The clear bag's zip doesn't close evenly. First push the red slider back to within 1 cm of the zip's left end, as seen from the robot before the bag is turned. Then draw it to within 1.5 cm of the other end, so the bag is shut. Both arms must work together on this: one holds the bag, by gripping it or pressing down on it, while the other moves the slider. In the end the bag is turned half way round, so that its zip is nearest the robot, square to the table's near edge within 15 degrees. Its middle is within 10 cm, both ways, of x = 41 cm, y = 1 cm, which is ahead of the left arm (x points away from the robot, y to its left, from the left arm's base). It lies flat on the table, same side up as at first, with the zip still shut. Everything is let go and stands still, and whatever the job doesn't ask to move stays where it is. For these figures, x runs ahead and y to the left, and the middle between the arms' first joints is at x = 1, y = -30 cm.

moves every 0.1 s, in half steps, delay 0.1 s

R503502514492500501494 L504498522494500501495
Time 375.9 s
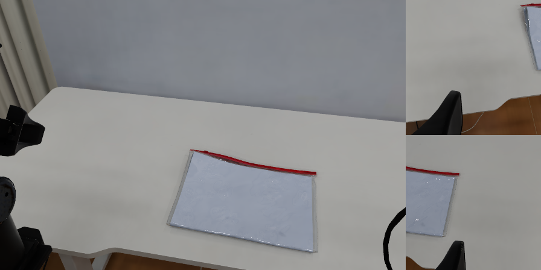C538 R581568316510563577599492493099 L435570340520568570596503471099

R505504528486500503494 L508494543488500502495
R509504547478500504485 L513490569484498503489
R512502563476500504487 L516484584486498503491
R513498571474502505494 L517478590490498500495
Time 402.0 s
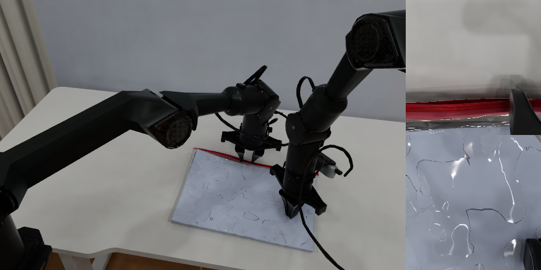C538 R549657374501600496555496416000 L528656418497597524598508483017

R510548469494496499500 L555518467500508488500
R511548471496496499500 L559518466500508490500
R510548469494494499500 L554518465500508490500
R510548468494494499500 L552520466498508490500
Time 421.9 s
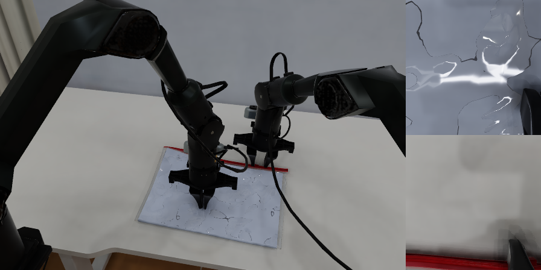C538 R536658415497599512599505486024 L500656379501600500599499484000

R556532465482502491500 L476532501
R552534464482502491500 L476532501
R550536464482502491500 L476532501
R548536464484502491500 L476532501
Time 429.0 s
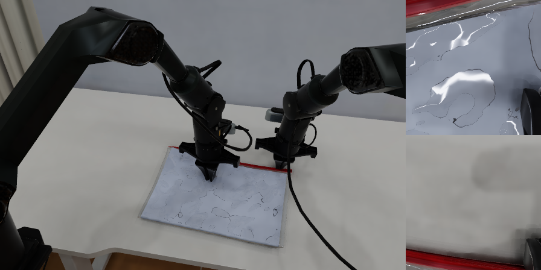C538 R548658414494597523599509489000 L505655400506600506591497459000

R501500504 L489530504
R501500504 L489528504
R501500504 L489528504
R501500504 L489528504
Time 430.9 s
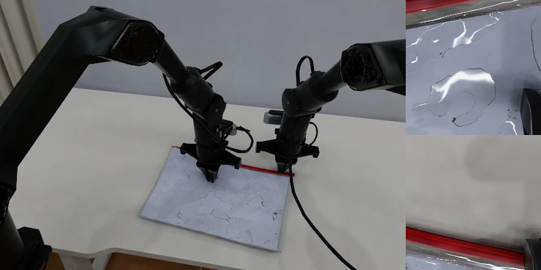C538 R548657407496599516600504496000 L506655399507600506591496458000

R483522359480476494500 L485520509
R479526355480474494500 L486520511
R475528358480472494500 L484520511
R475526368482472493500 L484520511
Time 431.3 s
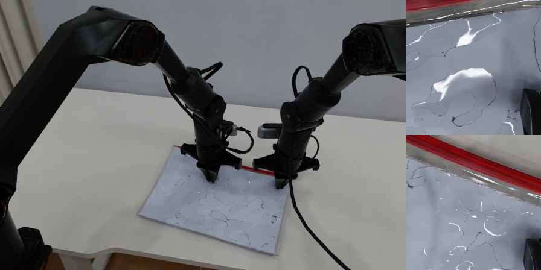C538 R544656393495599515600503509000 L506655399508600507591496458000

R470526375484470493500 L483520509
R465524378484468491500 L483520509
R459524384486466490500 L483520509
R456522388486464490500 L483520507
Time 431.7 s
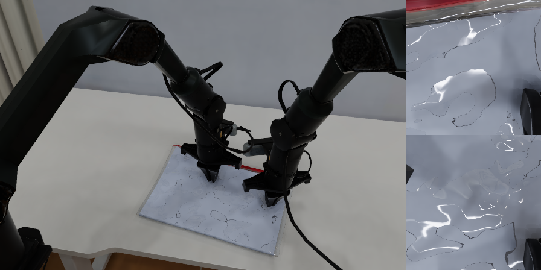C538 R536656380494599513597502526000 L506655399508599507591496458000

R454522397486464492500 L483520507
R451520403488464492500 L483520507
R446520410488464492500 L483520507
R443518417490464492500 L481520508
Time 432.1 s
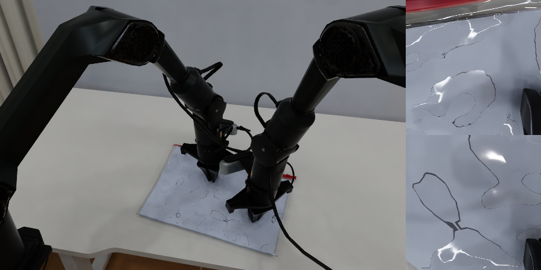C538 R526656370493599511589501545000 L506655400508599507591496458000

R439518426490464492500 L483520505
R441520434490464490500 L483520505
R442520450492468489500 L481520506
R447518459492474491500 L481520506
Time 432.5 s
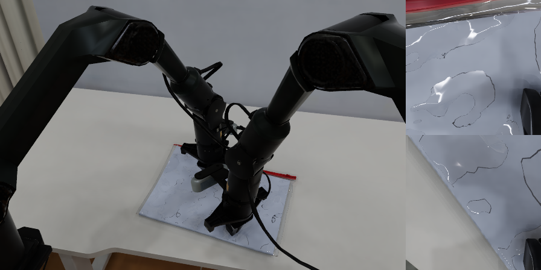C538 R514656362493599508578500562000 L506655400508599507591495458000

R459518465493480493500 L481520506
R478520472493488495500 L480520504
R483518477495492495500 L480520504
R484518479495494495500 L480520504
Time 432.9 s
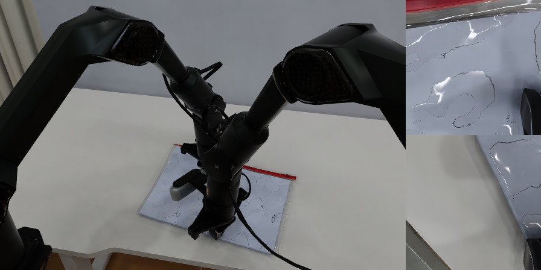C538 R506657360494600507570500571000 L506655400509599508591495458000

R484518483495494495500 L480520504
R487516486495496497500 L480520504
R492516489495496497500 L480520504
R500500500500500500500 L500500500500500500500
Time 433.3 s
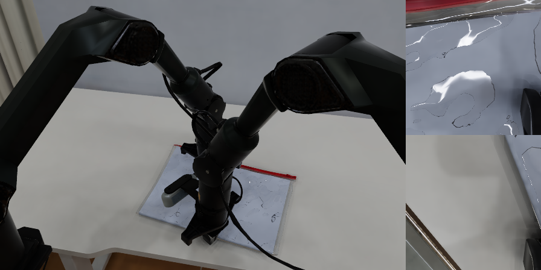C538 R503658358495600506567499574000 L506655400509599508591495458000

R500500500
L496500503
L494498503
L494496503
L493496503
L493496503
R505482495 L494496503
R509460492 L493496503
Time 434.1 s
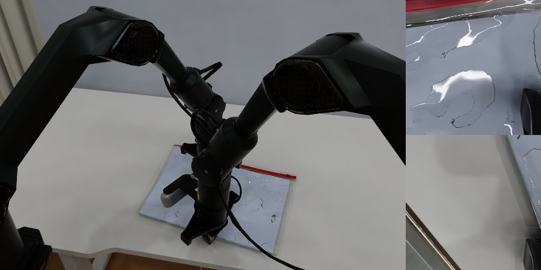C538 R503658358495600506567499575000 L506655400509599508591495458000

R534446498500510500514 L493496503
R550436507500518500506 L494496503
R553446510500520500500 L494496503
R565462518498528500500 L493482503
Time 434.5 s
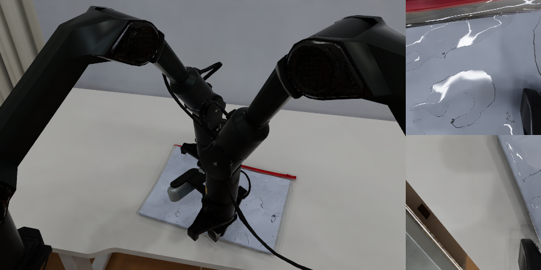C538 R508652357496600506569499572005 L506655400509599508591495458000

R575472520498532500500 L492468501
R569478521498532502505 L494462503
R572480525500534502506 L483456485497494505500
R573480529501536504505 L476450470495488505500
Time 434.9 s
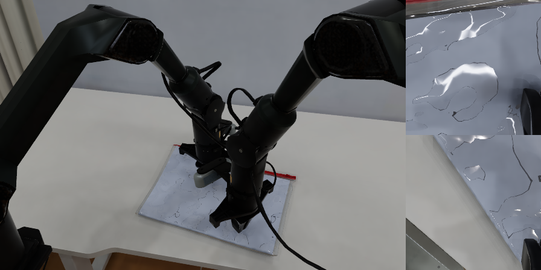C538 R519649360497600505579499561004 L505655398507600506591496459000

R564480526500532502500 L478450470497486505500
R564482535500534502500 L471458463495484507500
R567482540500538502500 L465464454496482509500
R556484536500532502500 L469470463496484509500
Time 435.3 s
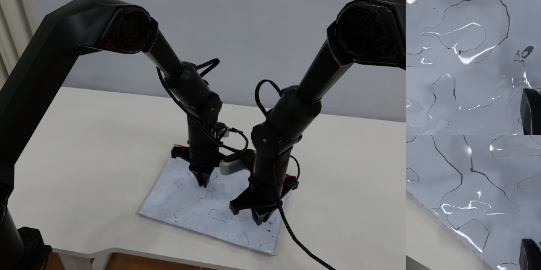C538 R530648365498600505589500546006 L500651390502600501595498468000

R555484544500534502506 L466476460496484509500
R556484550500536502506 L465480456496484509500
R544484547500532502500 L471480465497486507500
R543486557498534502500 L485494487501492504500
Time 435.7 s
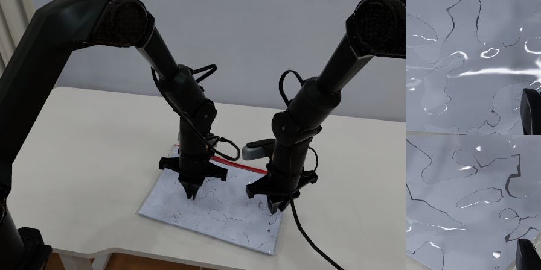C538 R539647372498600507596500529012 L493651380495600494597504478000

R543490563498536500500 L497506507
R537492556496532501500 L503508516506502497500
R538494560496532501506 L503514514506504497500
R537494566496534501506 L503516516506504497500
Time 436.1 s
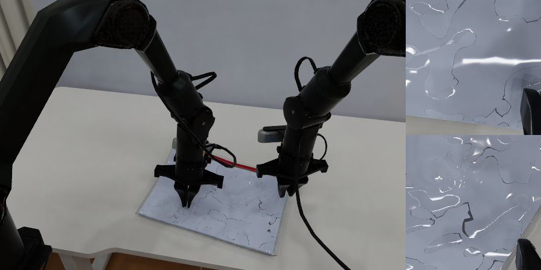C538 R546647382498600507599501513013 L491653377493599492598506481000

R534494563496532501500 L503512516506502497500
R533494565496534501500 L503508516506502497500
R534494569496536501500 L501506516506502497500
R530494563496532501500 L501508514506502497500
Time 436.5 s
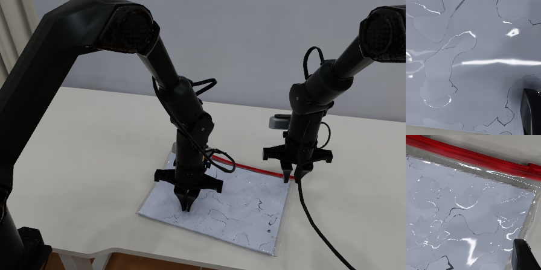C538 R551648393499600507600501496017 L491655377493599492598505481000

R516500560496530501506 L501510514506502497500
R502506555496524501506 L498510513506502497500
R495508548496522501500 L498512513506502497500
R495504540496518501500 L498514511506502497500
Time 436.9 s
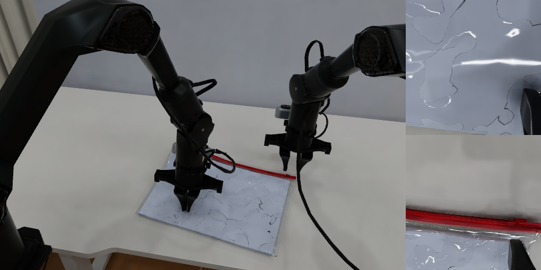C538 R553650404500600506598501481022 L491656377493599493598505481000

R496500531496516501500 L498514511506502497500
R497504519496512501500 L498514511506502497500
R500506510498508500500 L498514511506502497500
R501508504498506500500 L498514511506502497500
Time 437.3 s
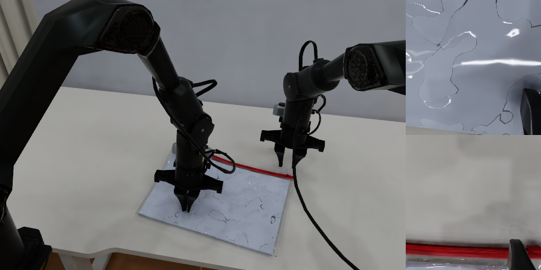C538 R552652409501600506597501475023 L491656377493600493598506481000

R501508504 L498512511504502497500
R499506506 L498512511504502497500
R499506506 L498512511504504497500
R499500506 L498512511504504497500
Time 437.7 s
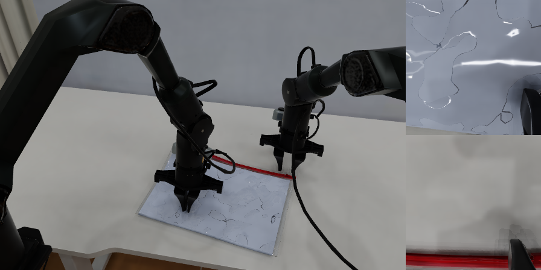C538 R552656408501600504597500474023 L491656377493600493598506481000

R499496506 L498512511504504497500
R499490506 L498514511504502497500
R499488506 L498512511504502497500
R499488506 L498512511504504497500
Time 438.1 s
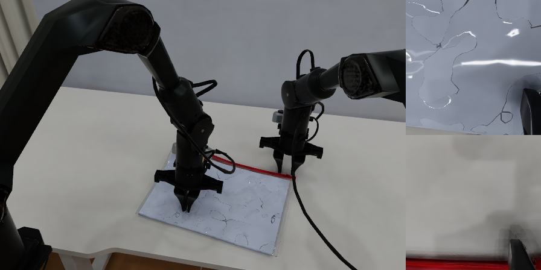C538 R552657408501600504597500474023 L491656377493600493598506481000

R499488506 L498514511504504497500
R499488506 L498512511504504497500
R499488506 L498512511504502497500
R499488506 L498512511504502497500
R501490504 L498514511504504497500
R502492502 L498512511504504497500
R502492502 L498512511504502497500
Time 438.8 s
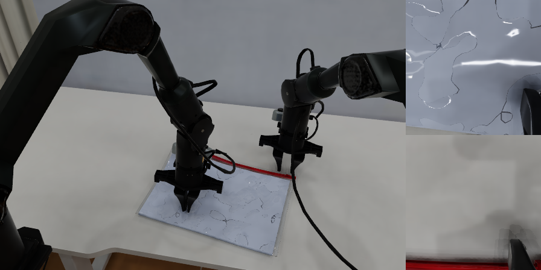C538 R552656409501600505596500473023 L491656377493600493598506481000

R502492502 L498514511504502497500
R502492500 L498514511504504497500
R502492502 L498512511504504497500
R502492500 L498512511504502497500
R502492500 L498514511
R502492502 L498512511504504497500
R502492502 L498512511504504497500
R502492502 L498512511504504497500
R502492502 L498512511504502497500
R502492500 L498512511504502497500
R502494500 L498512511504504497500
R502494500 L498514511504504497500
R500494500 L498514511504502497500
R502494500 L498512511504502497500
R503504495496502499500 L498512511504504497500
R506514491493502497500 L498514511504504497500
R506522487494502499500 L498514511504504497500
R504528481 L498512511504502497500
R502528477 L498512511504502497500
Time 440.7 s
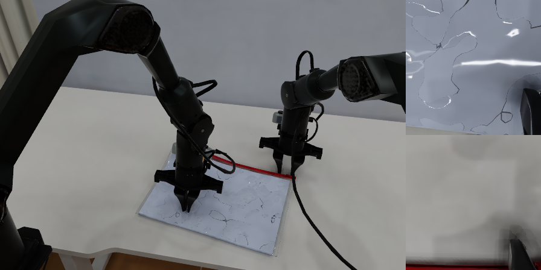C538 R552658408501600503596499473023 L491656377493600493598506481000

R503528471494500499500 L498512511504504497500
R503532465494500499500 L498512511504504497500
R506534456494500499500 L498514511504504497500
R517534452492500500500 L498512511504502497500
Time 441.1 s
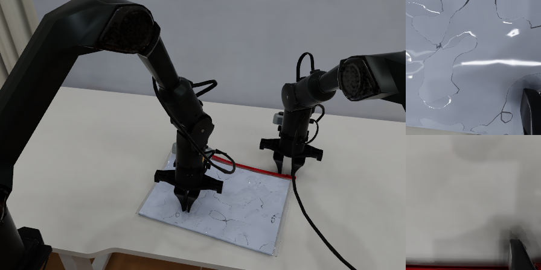C538 R552658408501600504596500472023 L491656377493600493598506481000

R526536446489500498500 L498512511504502497500
R535534447487500498500 L498512511504502497500
R544534443485500497500 L498514511504504497500
R548534444485498497500 L498514511504504497500
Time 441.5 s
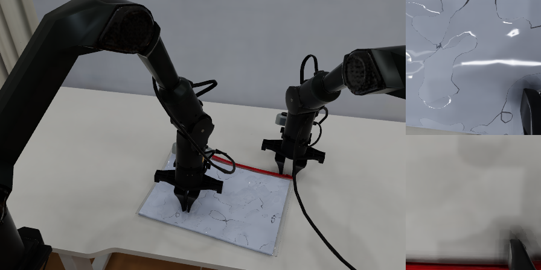C538 R553658407499600508596503471023 L491656377493600493598506481000

R549534446485498497500 L498512511504502497500
R545534449485498495500 L496512511
R550532452485500495500 L496514511
R551532449485500495500 L498514511
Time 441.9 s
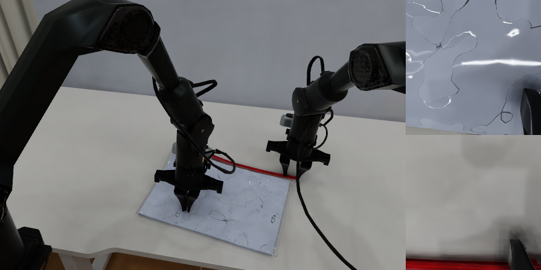C538 R555658406498600509596504472023 L491656377493600494598506481000

R551532449485500495500 L498512511
R551532449485500495500 L496512511
R553532449484500493500 L496514511
R550532452482500493500 L494514511
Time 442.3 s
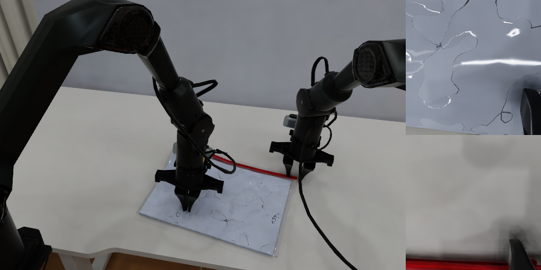C538 R557658405498600509596505472023 L492656377494600494598505480000

R548532452482500493500 L494514509
R546532453482500493500 L493514507
R544534451482500493500 L491514508
R544532451482502493500 L491514508
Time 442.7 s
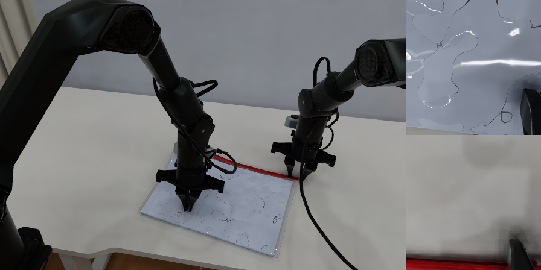C538 R558658405498600509596504472023 L492656377494600494598505480000

R544532451482500493500 L491514508
R542532453482500493500 L491514508
R542532453482500493500 L491514508
R525518473482500493500 L491514508
R506506491482500493500 L491514506
R498498502482500493500 L491514506
R501480506489500494500 L491514508
R506460509493498497500 L489514508
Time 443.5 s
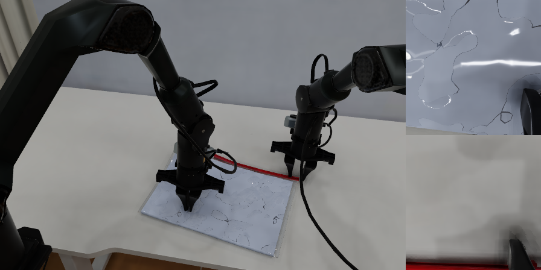C538 R558658405500600503596501471023 L492656377494600495598504480000

R498442480495502497495 L489514508
R489424455495504497500 L491514508
R481438432495508495492 L491514506
R474466419495508493495 L491514506
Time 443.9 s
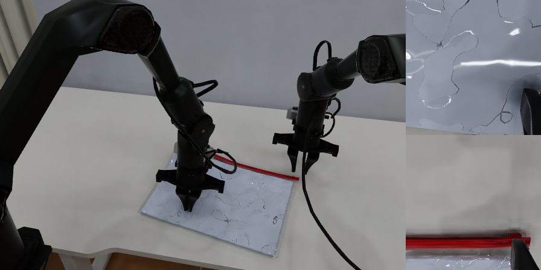C538 R558650402501600499595499469018 L492656377494600495598504480000

R472486416495508493500 L491514508
R470494418495508495495 L489514508
R467492423497510494495 L491514508
R468490427499508496500 L491514506
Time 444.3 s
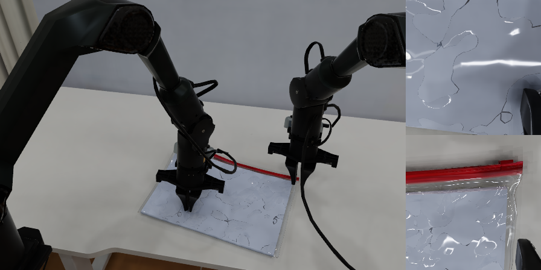C538 R554647388505600494593494463010 L492656377494600495598504480000

R462492428499508496500 L491512506
R459496426499506496500 L491512508
R458498429497506496500 L489514508
R454500429497506496500 L489514508
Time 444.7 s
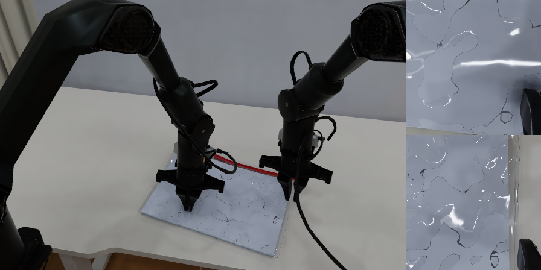C538 R547647375507599492591491459009 L492656377494600495598504480000

R452502430497506496500 L491514508
R450502432499506496500 L491514506
R450502430500506498500 L491514506
R450502428498506498500 L491514508
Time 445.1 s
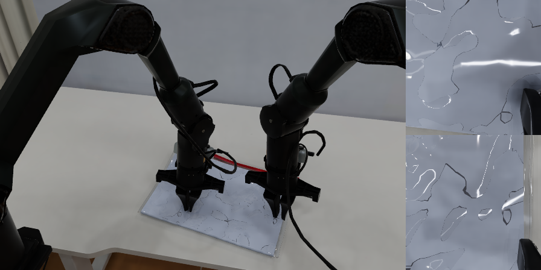C538 R539648365509599490589488456009 L492656377494600495598504480000

R452502430498506498500 L491514508
R452508430498506498491 L491514506
R450512428498506498491 L491514508
R455514433498506498500 L489514508
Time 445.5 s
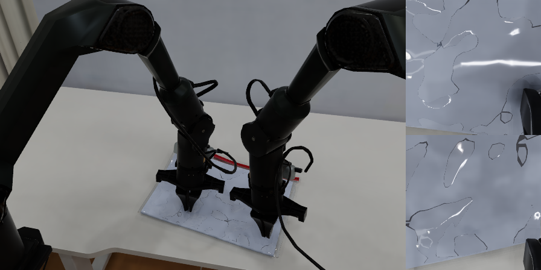C538 R531649354510599489588486454000 L492656377494600495598504480000

R473532452498506498500 L489514508
R492552469 L491514506
R503552481 L491514506
R504542489 L491514506
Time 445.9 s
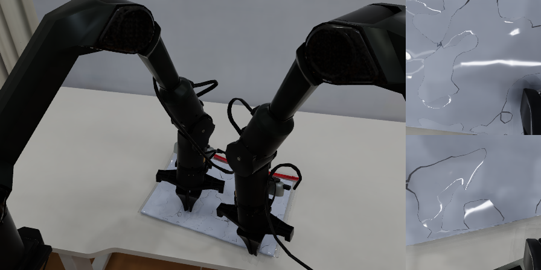C538 R526654348510599489587486452000 L492656377494600495598504480000

R508526511500506500500 L489514508
R512518530502510502500 L489514508
R526510552502514502500 L491512508
R539504566503516504500 L491514506
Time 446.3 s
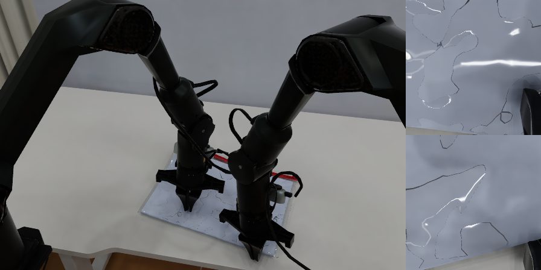C538 R528658349510599488585486449000 L493656377495600495598504481000

R533504555502512502500 L489514504
R535504565505508503500 L486514501
R532504573505508505500 L485514495499506504500
R526504564505504505500 L484514493497508505500
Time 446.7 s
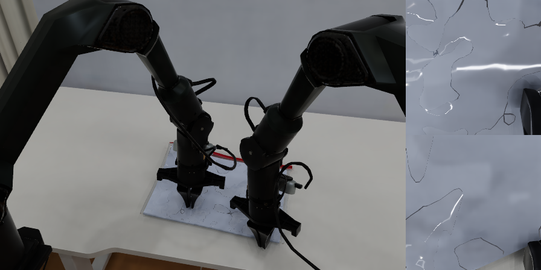C538 R532658357508599487580486442000 L493656380497600497599502483000

R522504575509504506500 L482516489497508505500
R518504584511502506500 L481516487497508507500
R512504571509502504500 L482514489497506507500
R507504580511498506500 L482514489495506507500
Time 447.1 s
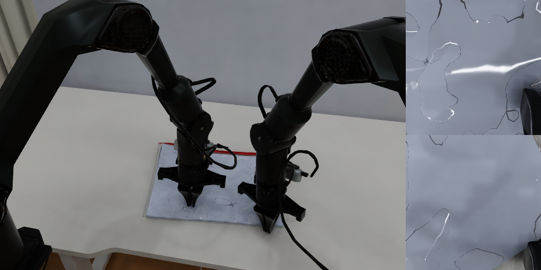C538 R536658366506599488578488439000 L494656380498600498598501483000

R503504591514496508500 L481514487495506507500
R502502577513496506500 L481514485495506507500
R496504584516494507500 L479514486495506507500
R491504591513492506500 L479514486495506507500
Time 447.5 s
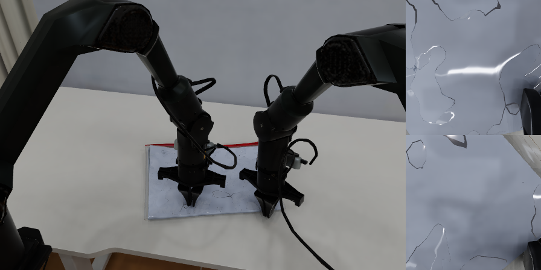C538 R537658376504599490579491439000 L494656380498600498599501483000

R490504577513492506500 L481514485495506507500
R485502580513490506500 L481514487495506507500
R478504586515488505500 L481514487495506507500
R479502573513490506500 L481514485495506507500
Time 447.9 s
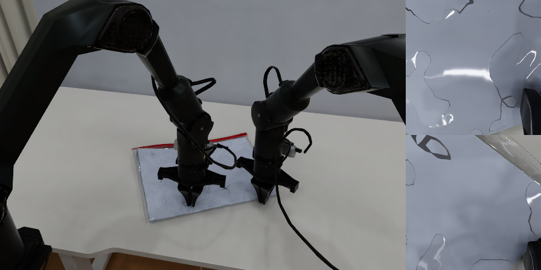C538 R535658386502600493580494441000 L494656380498600498599501483000

R472504577515486505500 L479514486495506507500
R500500500500500500500 L481514485495506507500
R500500500500500500500 L481514485495506507500
R503502495 L481514485495508507500
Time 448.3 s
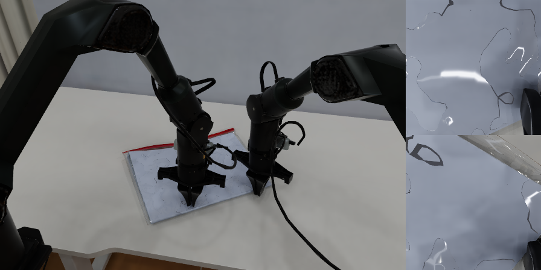C538 R533658391501600494582496443000 L494656381498600498599501483000

L481512485495508507500
L481512485495506507500
L487502494495506507500
L493492503495506507500
L490474500495506507500
L490456500495506505500
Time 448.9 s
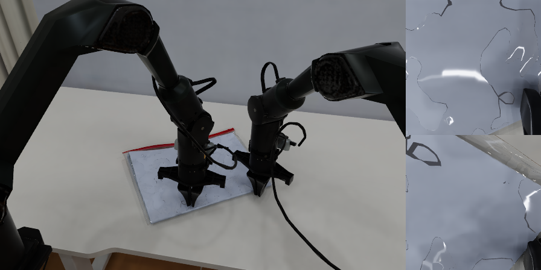C538 R533658391501600495582496442000 L493656380497600497598503482000

L482438524
L477422551504502497500
L468436575507502495500
L460456591507500495500
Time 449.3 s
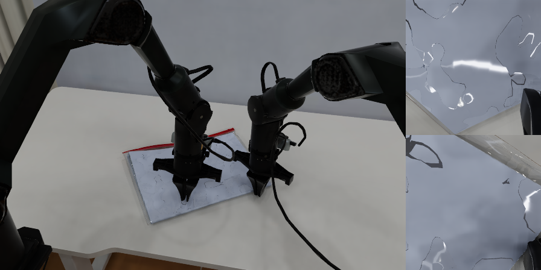C538 R533658391501600495582496442000 L490650381494600494598505480000

L465470584507502495500
L466472586507502495500
L462476587507502497500
L464480580507502497500
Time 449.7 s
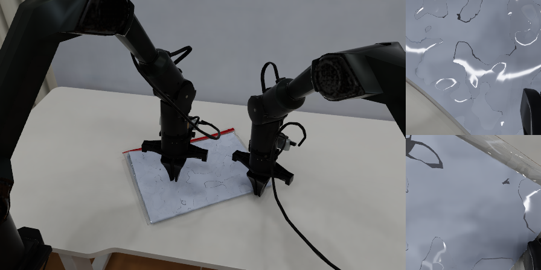C538 R533658391501600495582496442000 L483647393496600495598503481000

L460482579506502497500
L455484582506500497500
L460482577
L458482579506502497500
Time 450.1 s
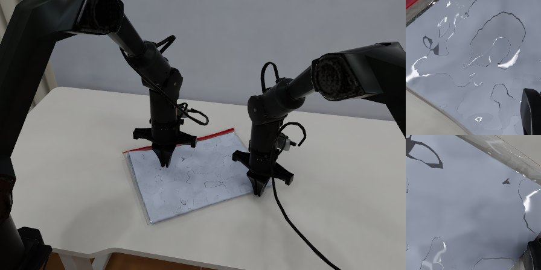C538 R533658391501600495582496442000 L477647404497600497598502481000

L455482584506502497500
L460482577506502497500
L458480579506502499500
L455480582506502499500
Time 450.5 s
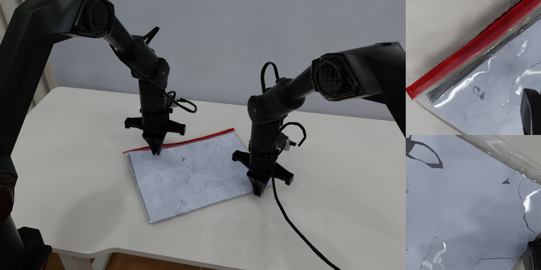C538 R533658391501600495582496442000 L470647415498600498598501481000

L458480577506502499500
L462492566506502497500
L467504553
L474510546
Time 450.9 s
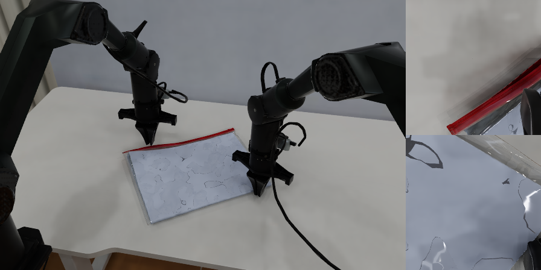C538 R533658391501600495582496442000 L465648425499600499598501481000

L477506539
L484498534
L489494527
L492494522506500499500
